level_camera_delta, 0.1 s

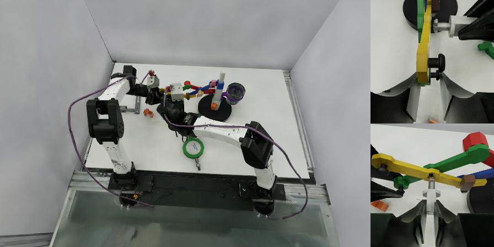R -42 739 507, -4 30 95, 100 -2 5, 12. L -107 771 553, 94 34 7, 8 1 -100, 27. Camera 930, 0 88 47, 100 0 0

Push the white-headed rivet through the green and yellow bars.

R499497501501500501488 L500500500500500500473
